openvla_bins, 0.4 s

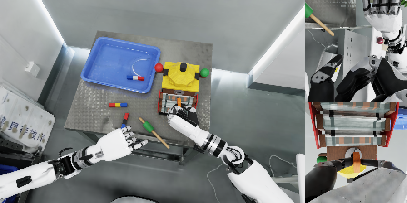R 96 11 718, -8 -80 60, -100 8 -3, 10, tips -5 122 207, -5 149 201, -15 117 145, -33 120 143, -51 125 142. L -32 131 639, 85 27 46, 53 -28 -80, 43, tips 86 94 178, 88 165 183, 74 120 126, 90 120 117, 107 125 111. Camera 799, 0 -41 -91

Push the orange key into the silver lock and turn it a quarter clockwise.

128 125 130 128 128 128 0 128 128 128 128 128 128 128 128 128 128 128 128 128 128 128 128 128 128 128 128 128 115 128 128 128 128 128 128 128 128 128 128 128 128 128 128 128
